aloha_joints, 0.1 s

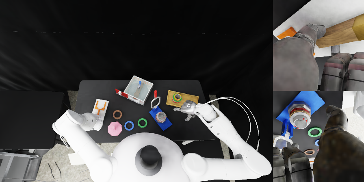R joints 76 -90 15 118 -123 18 31, 345 -272 238, 1 0 -100, -74 -67 0, 85, tips -53 -54 197, -49 -152 196, -18 -80 94, 2 -80 88, 23 -81 82. L joints 114 -43 -81 97 11 -45 -14, 380 402 27, 17 -26 -95, 17 96 -23, 22, tips -39 84 193, -38 114 194, -17 77 97, 3 78 91, 24 78 85. Camera 8 50 1295, 45 1 -90, 0 -100 -1
[1.992, -0.750, -1.411, 1.696, 0.184, -0.790, -0.251, 0.23, -0.039, 0.084, 0.193, -0.038, 0.114, 0.194, -0.017, 0.077, 0.097, 0.003, 0.078, 0.091, 0.024, 0.078, 0.085, 1.321, -1.573, 0.257, 2.066, -2.146, 0.306, 0.549, 0.90, -0.053, -0.054, 0.197, -0.049, -0.152, 0.196, -0.018, -0.080, 0.094, 0.002, -0.080, 0.088, 0.023, -0.081, 0.082]

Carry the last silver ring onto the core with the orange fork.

[1.991, -0.750, -1.411, 1.696, 0.184, -0.791, -0.250, 0.35, -0.040, 0.082, 0.194, -0.039, 0.116, 0.194, -0.017, 0.077, 0.097, 0.003, 0.078, 0.091, 0.024, 0.078, 0.085, 1.321, -1.573, 0.257, 2.066, -2.146, 0.306, 0.549, 0.92, -0.052, -0.055, 0.197, -0.049, -0.152, 0.196, -0.018, -0.080, 0.094, 0.002, -0.080, 0.088, 0.023, -0.081, 0.082]
